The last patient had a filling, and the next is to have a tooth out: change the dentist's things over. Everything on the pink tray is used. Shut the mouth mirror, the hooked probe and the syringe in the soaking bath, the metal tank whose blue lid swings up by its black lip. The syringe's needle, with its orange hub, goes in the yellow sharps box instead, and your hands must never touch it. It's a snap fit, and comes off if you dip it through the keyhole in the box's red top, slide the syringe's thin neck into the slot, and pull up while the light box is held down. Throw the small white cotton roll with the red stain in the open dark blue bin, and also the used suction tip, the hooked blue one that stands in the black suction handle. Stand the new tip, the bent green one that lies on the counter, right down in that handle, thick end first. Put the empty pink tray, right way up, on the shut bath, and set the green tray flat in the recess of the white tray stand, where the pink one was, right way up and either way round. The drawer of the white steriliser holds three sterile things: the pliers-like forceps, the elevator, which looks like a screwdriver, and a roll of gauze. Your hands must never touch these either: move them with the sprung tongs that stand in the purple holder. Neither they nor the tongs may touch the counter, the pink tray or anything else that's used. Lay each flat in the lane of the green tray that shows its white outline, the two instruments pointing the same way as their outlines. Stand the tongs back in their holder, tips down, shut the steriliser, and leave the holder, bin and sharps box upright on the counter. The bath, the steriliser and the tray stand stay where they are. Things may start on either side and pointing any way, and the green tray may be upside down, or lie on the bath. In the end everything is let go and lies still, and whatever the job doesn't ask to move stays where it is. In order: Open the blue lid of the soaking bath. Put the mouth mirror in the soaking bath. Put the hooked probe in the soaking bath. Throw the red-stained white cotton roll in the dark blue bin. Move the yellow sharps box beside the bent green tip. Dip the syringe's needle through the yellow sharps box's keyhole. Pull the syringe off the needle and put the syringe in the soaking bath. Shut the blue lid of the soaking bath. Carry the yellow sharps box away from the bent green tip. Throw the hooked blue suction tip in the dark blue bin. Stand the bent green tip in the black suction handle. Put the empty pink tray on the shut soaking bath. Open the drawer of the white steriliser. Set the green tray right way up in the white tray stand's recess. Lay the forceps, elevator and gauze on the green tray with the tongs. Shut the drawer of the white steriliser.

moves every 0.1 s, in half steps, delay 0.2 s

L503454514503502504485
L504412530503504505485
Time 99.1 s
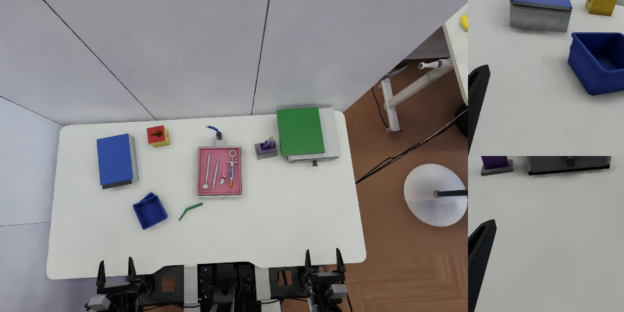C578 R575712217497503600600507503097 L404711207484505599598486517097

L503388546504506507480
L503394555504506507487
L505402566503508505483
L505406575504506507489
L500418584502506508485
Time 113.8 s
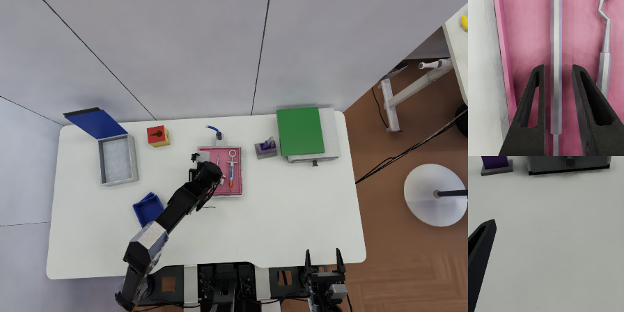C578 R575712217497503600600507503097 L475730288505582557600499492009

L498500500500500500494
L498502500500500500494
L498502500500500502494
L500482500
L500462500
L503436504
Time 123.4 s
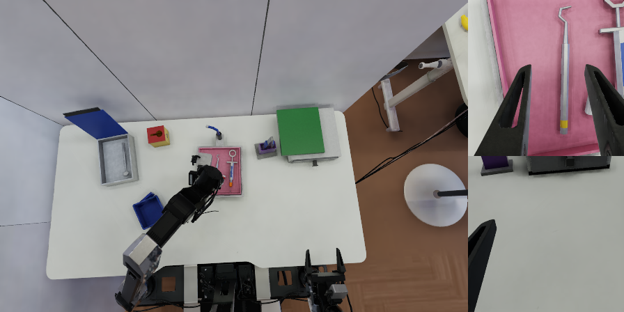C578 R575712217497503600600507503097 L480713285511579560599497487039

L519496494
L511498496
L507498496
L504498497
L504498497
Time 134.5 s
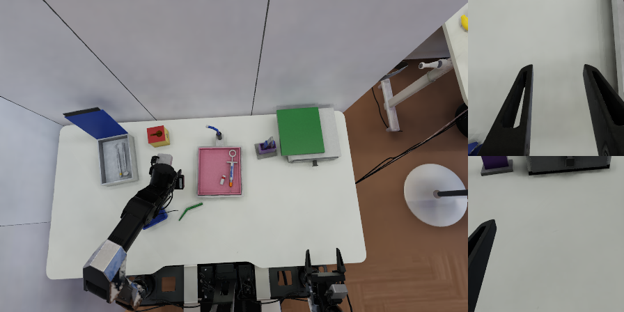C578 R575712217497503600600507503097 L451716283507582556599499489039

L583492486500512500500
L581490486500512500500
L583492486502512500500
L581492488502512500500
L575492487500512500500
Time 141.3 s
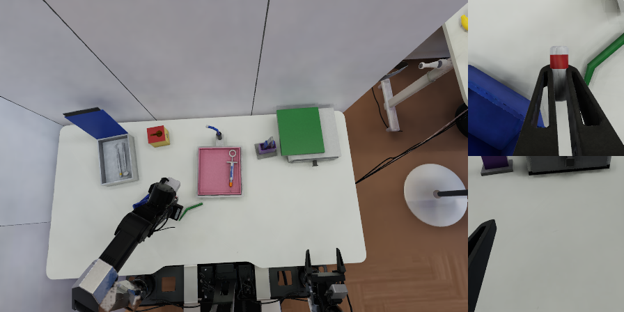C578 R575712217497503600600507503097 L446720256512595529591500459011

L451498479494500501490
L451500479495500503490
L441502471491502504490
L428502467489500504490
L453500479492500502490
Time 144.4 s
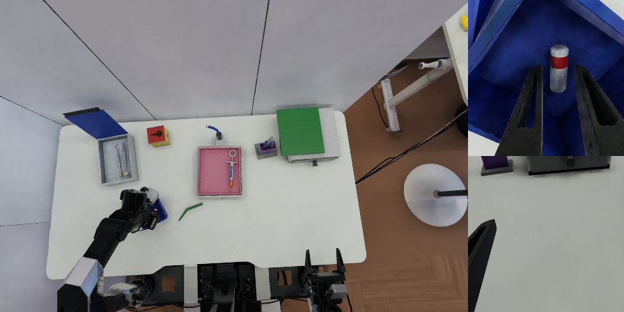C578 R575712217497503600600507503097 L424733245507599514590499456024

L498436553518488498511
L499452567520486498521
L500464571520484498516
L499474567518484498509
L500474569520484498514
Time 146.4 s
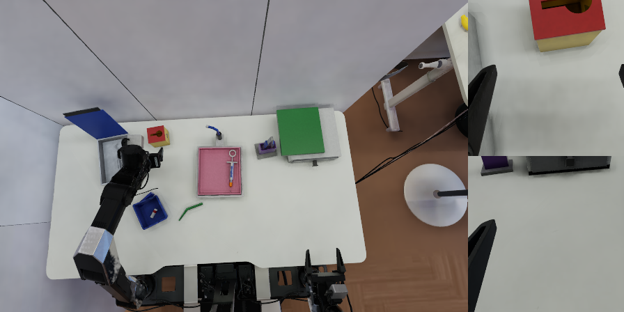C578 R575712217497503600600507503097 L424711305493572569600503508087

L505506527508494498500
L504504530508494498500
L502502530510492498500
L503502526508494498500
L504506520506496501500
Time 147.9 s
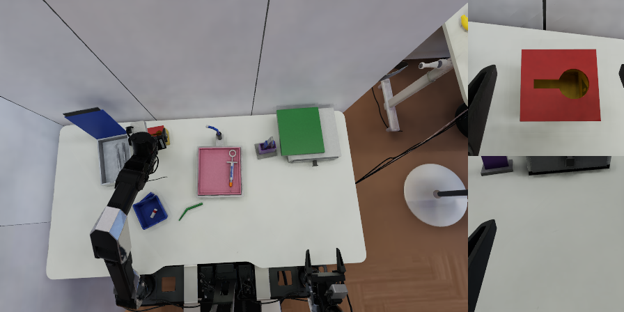C578 R575712217497503600600507503097 L425714319485561578598499519087

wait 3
L502528500
L502556498
L503572493
L501572494
L499552496
L497540496
L498522498498500500460
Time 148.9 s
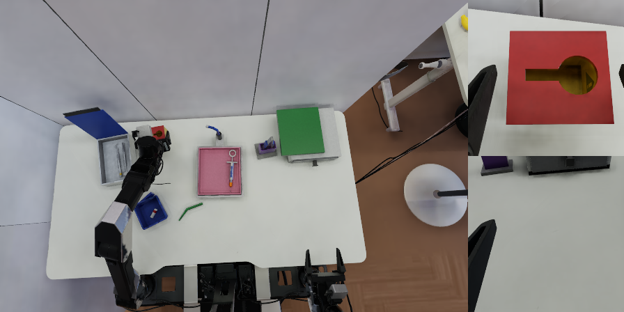C578 R575712217497503600600507503097 L425726319485561578598499519087

L498510498498500500460
L498504498500500500460
L498502500500500500460
L498504498498500500460
L498504498498500500460
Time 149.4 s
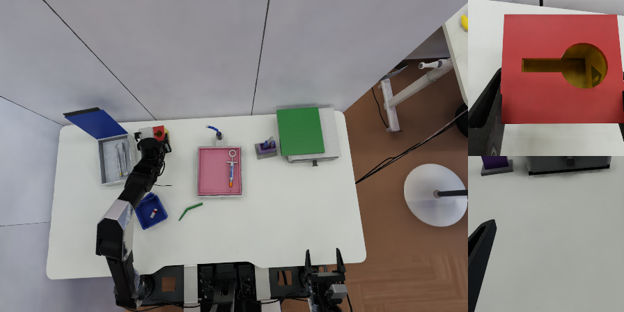C578 R575712217497503600600507503097 L425728319485561578598499519066

L500468498
L502430498
L500438502
L502454508510500498490
L503482504
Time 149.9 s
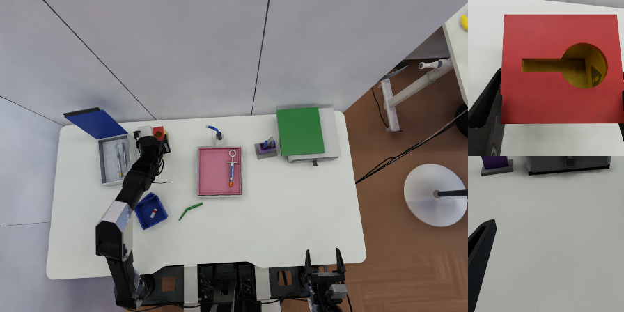C578 R575712217497503600600507503097 L425721318485563576598500519066

L502492502
hold
L502496502
L502494502
L502496502
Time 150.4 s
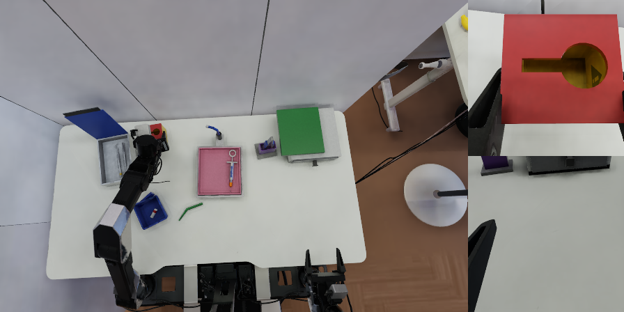C578 R575712217497503600600507503097 L425720319485562577598499519066

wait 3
R505474505493504504492 L514488477
R510448510484508509492 L529478453500502500490
R511432516478510511495 L545468438500506500490
R505458515481506506500 L531476459
R505462524481506506493 L526482458500504500490
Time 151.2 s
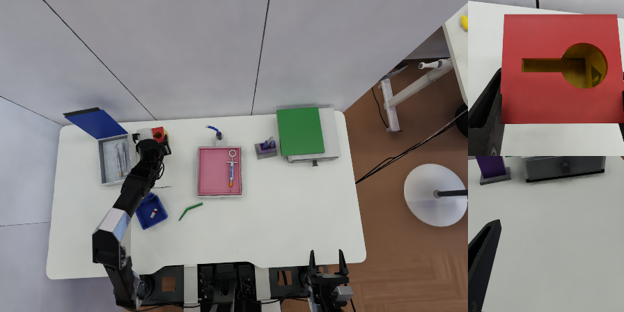C578 R577703218501508600599512498090 L430717312486561578598499518066

R508458531477510509493 L531482449500504500490
R507440537477510509500 L540482437498506500490
R506466529480508504500 L530478457
R505470538480508504494 L528484456500504500490
R511466547479512506494 L532490447498504500490
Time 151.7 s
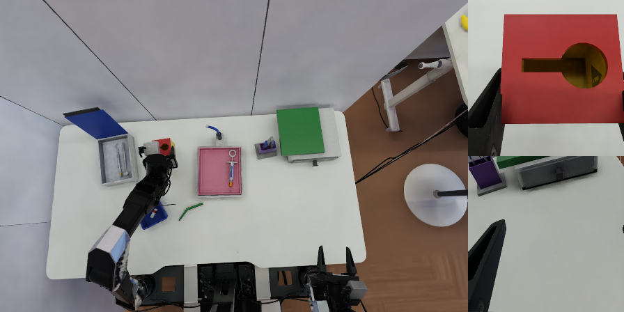C578 R578691224506522597598518490082 L438712300489561579599499515066

R513452556479516508500 L544490434498506500490
R509476543481510506500 L530488455
R494484550480502504495 L530492455498506502490
R499482555480508504495 L532498447
R495472568480506504500 L544496434498506500490
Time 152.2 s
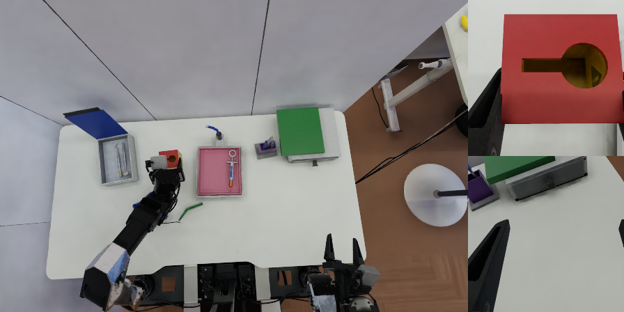C578 R581684232514533593595521478076 L444709290491561579599499513066

R492488553482502504500 L532496455500506500490
R478508543484500501493 L528500456500506500490
R459520539485498499493 L532506447
R435522541485490497495 L544506432498506500490
R443520532487486496500 L531504453498508502490
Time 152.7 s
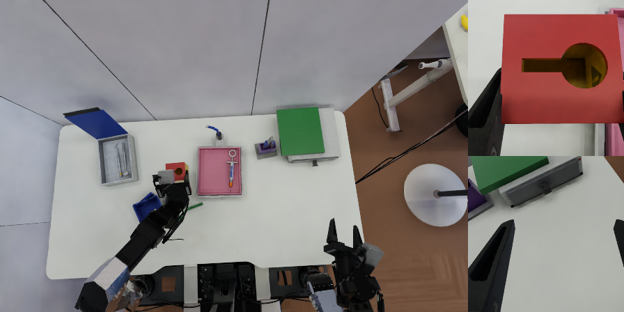C578 R579680242520542589593522469068 L453709277493561579599499510066

R440524528487486496493 L530506455498506502490
R440528528489490496493 L533512449500504502490
R425532535487488496500 L544516434498508500490
R444526525489490496500 L529512453498506500490
R444526525489490494494 L528514456498506502490
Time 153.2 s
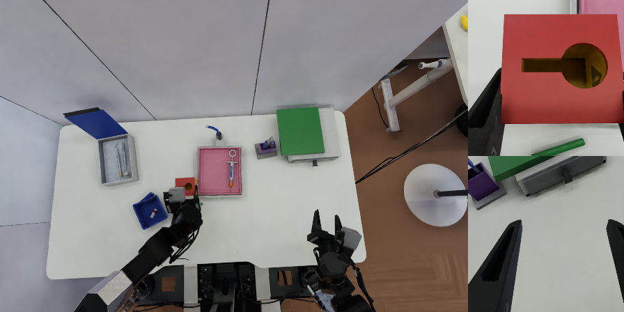C578 R566685249514550586595518474060 L462711263497561579600499505066

R440528528489492496494 L533520449
R429530532487490496500 L542526437498508502490
R448528525489492494500 L528520458499506504490
R448528525489494494492 L526524458499506504490
R442528528489494496492 L531528449
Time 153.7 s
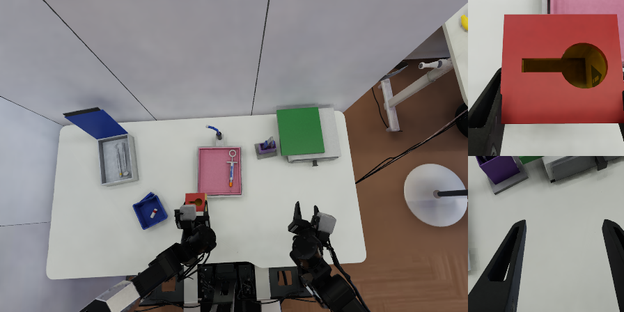C578 R555689255510555583596515478055 L469714253499561579600499502066

R431532532489492494495 L540534437496508503490
R449528522491494494500 L528526458496506503490
R447530523489494494500 L520530469499504504490
R440530528487494496500 L518536470
R429534534487492496500 L522544465498504502490
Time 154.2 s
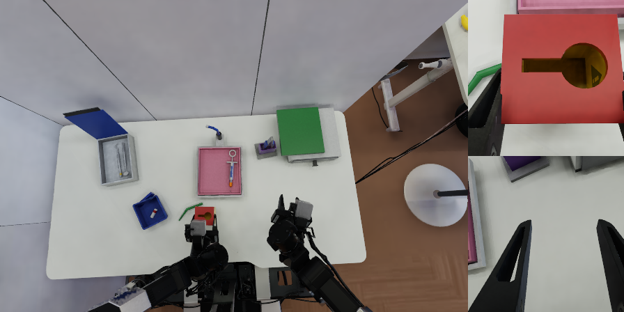C578 R544693260509560580597512480047 L476719243501561579600498500066

R425542535486490493494 L512542479
R425544533484492493494 L501538494
R427542533484492493500 L496534501
R427542533486492493500 L496522501499500504523
R425544533487492494500 L496512501499500504523
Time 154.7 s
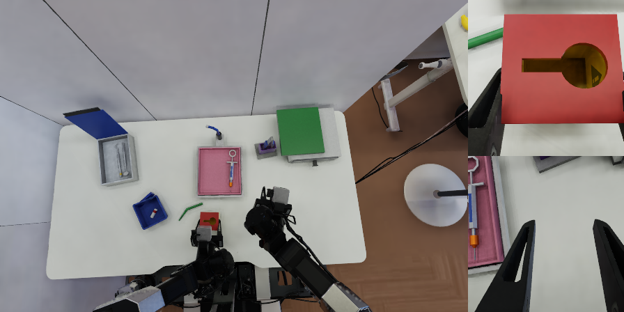C578 R528698267506566575598509485042 L479727239502561579600498499066

R427544533487492494500 L496506501498500502520
R427544533487492494500 L496506501
R427544533486492493500 L496506501
R433544532487492494500 L496506499
R451538522489496496500 L498504498
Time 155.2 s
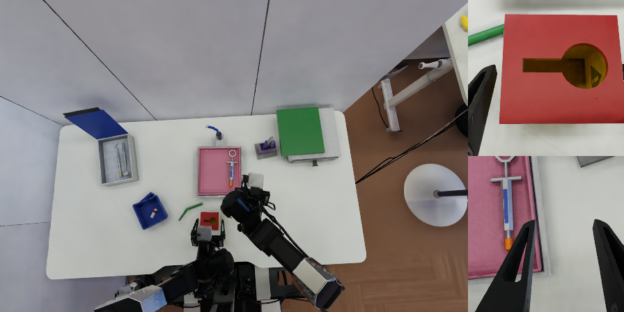C578 R511705275503573569599505491042 L479728239502561579600498499088

R461534518491496494500
R462528516493496495500
R464526515493496497500
R470526512493496497500
R475522509495496497500
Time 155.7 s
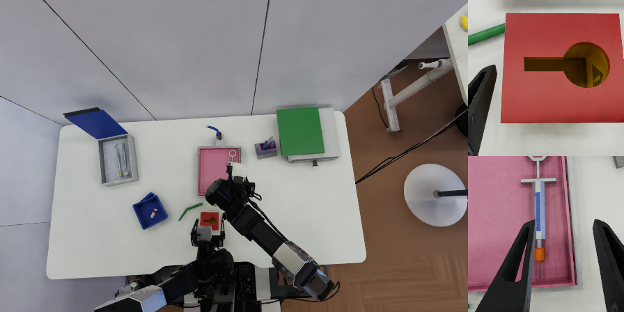C578 R504709279502576565600503493042 L479728239502561579600498499088

R479518506495498497500
R481516506495498497500
R481516506
R481518506496498499500
R482516504495496497500
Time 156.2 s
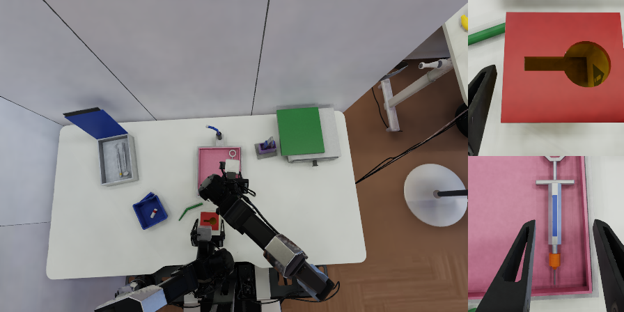C578 R500711281502577563600502494042 L479728239502561579600499499088

R488512502
R492512502
R496508499
R498504498
R498504498
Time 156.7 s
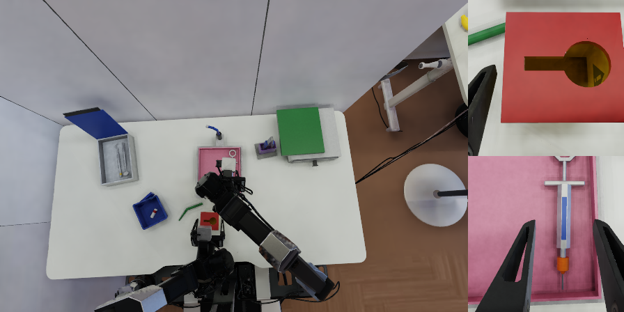C578 R498712282502578562600501495042 L479728239502561579600499499088

R498504498
R498504498
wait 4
R504530501500502502485 L498472502
R508558500500504502485 L496444503
R516552497498504498491 L501444504501498496500
R514542497 L501448504495496485496
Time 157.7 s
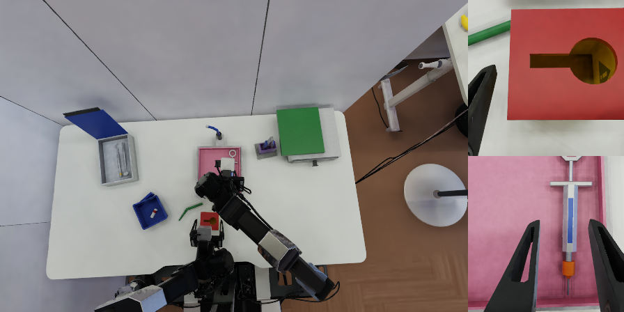C578 R497719282502579562600501495028 L478725239500562578600502498088

R511538502 L495458503486494480500
R512540500 L491460508480490473490
R510534500 L492462510480488469492
R507512503 L490466510479488467489
R507502503 L487470509477488468493
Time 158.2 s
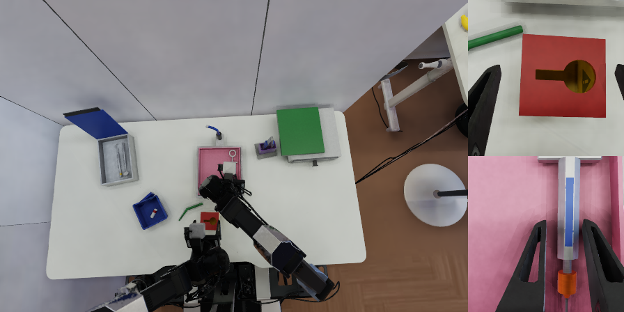C578 R498730282503579561600500495027 L477716239507571570599485505078

R507498503500502500473 L487468509477488468493
R507498503500502500473 L487468509479488467500
R505498503500502500486 L487468509480488469494
R505496503500502500487 L487470509478488470500
R504498501500500500487 L488470511477488468491
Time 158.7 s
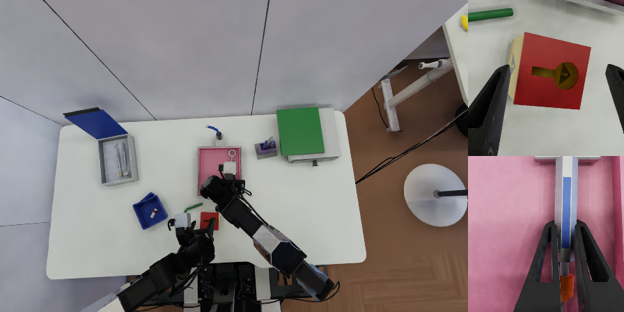C578 R498730282503579562600501495014 L475711239522581555591462519067

R504500501 L488468511477488468493
R502480502 L485468509480488469489
R500464500 L487468509480488469492
R498454500 L487472509480488471491
R495452503 L488474511483488475495
